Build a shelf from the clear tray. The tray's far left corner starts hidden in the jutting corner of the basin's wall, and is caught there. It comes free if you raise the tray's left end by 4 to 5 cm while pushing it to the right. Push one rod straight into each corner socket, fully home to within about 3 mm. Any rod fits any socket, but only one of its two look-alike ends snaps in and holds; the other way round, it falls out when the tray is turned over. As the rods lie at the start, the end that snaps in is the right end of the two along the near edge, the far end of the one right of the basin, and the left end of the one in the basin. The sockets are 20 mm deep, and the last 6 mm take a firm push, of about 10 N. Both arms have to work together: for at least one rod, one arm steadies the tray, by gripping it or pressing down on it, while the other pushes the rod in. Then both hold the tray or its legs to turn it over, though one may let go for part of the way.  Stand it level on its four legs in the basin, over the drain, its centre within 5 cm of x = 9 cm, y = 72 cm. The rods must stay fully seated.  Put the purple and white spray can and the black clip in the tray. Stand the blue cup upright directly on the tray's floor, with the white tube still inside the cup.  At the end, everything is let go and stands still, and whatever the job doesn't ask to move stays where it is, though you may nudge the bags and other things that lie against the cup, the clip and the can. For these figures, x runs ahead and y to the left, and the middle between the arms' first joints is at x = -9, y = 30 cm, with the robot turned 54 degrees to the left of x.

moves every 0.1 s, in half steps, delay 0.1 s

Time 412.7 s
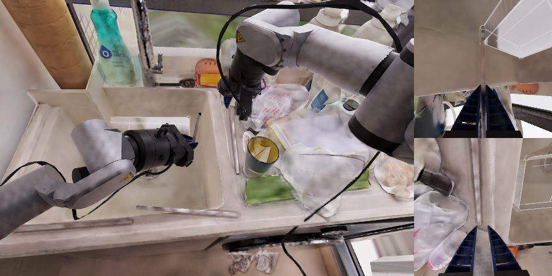C556 R535622362499599516400499500021e569538294 L508628329559562552438495578009e417580248

L497480501
L493484500
L489496495
L493498496
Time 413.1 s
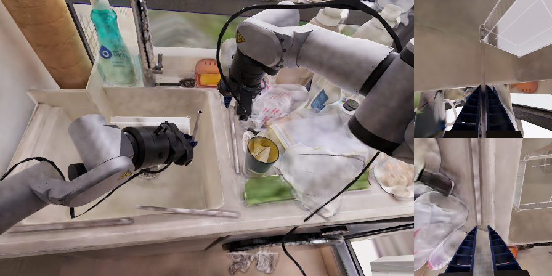C556 R535622362499599516400499500021e569538294 L507625328558563551438494578009e416580249

L498500499
L499502502
hold
hold
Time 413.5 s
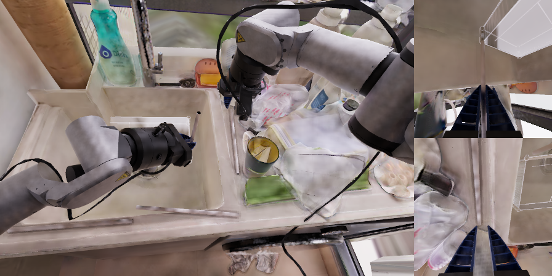C556 R535622362499599516400499500021e569538294 L506626328558563551438494578009e416580248

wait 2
L503502499
L504504500
L504506500
L502506501
L500506500
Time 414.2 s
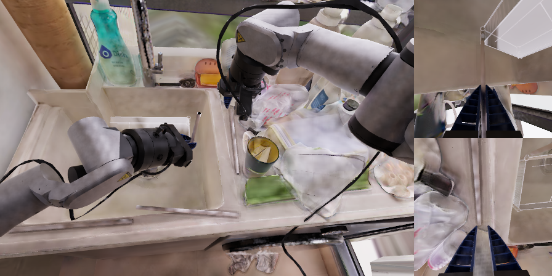C556 R535622362499599516400499500021e569538294 L507627328558563551438494578009e416580248

L500506500
L502506501
L502506501
L501508498
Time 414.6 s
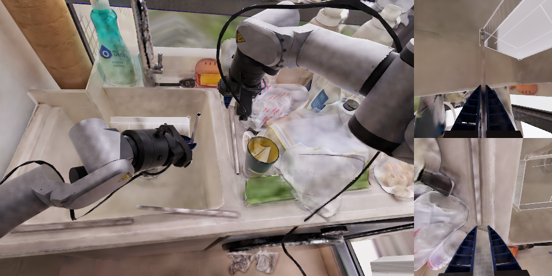C556 R535622362499599516400499500021e569538294 L507628328558563551438494578009e417580248

L501512498
L500500500
L500500500500500500492
hold
